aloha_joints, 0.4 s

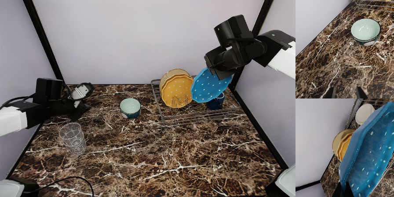R joints 36 88 100 -56 23 86, 370 -224 352, 77 5 -63, -54 -46 -70, 5. L joints -17 66 43 -12 8 32, 335 272 192, 72 -37 -58, -64 -69 -35, 31. Camera -179 20 667, 76 -1 -65, -1 -100 0
[-0.291, 1.151, 0.749, -0.213, 0.143, 0.551, 0.34, 0.626, 1.532, 1.754, -0.981, 0.408, 1.493, 0.05]

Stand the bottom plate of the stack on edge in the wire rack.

[-0.291, 1.151, 0.749, -0.213, 0.143, 0.551, 0.35, 0.587, 1.709, 1.891, -0.743, 0.297, 1.732, 0.00]
